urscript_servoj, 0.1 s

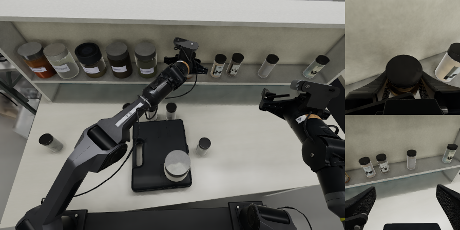R joints -17 52 -40 0 17 1, 301 -368 306, 89 -20 -40, -22 -97 -2, 99. L joints -43 146 -144 31 35 -36, 542 -130 223, 81 -36 -46, -39 -92 2, 43. Camera 14 -21 694, 51 -5 -86, -5 -100 3
servoj([-0.2898, 0.9102, -0.7018, 0.0004, 0.3020, 0.0105]) # right
rq_move(2) # right
servoj([-0.7579, 2.5425, -2.5080, 0.5363, 0.6192, -0.6361]) # left
rq_move(145) # left

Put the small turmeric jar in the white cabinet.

rq_move(0) # right
servoj([-0.7525, 2.5605, -2.5333, 0.5468, 0.6385, -0.6201]) # left
rq_move(255) # left
